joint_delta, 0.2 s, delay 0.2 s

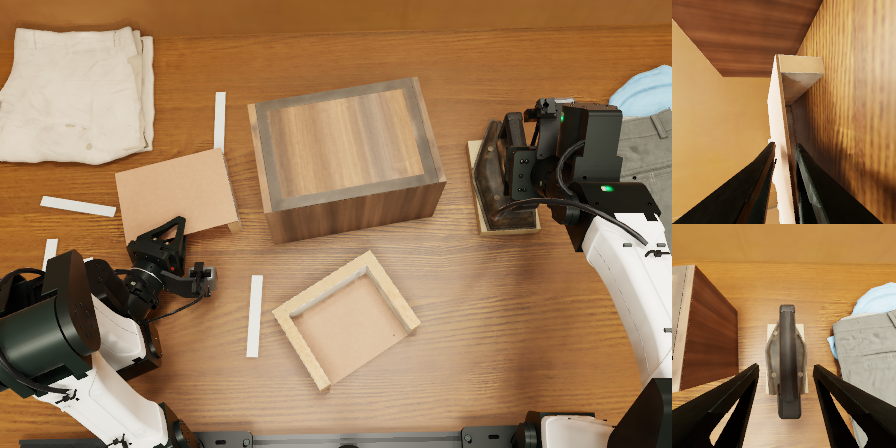R joints -2 85 60 -26 -1 -2, 393 -259 167, 63 0 -78, 1 -100 1, 59. L joints 23 114 14 77 41 105, 344 276 49, 90 -34 -29, -27 9 -96, 23. Camera 27 23 907, 35 0 -94, -2 -100 -1

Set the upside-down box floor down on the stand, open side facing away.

R500500500500500500499 L500500500505505501477
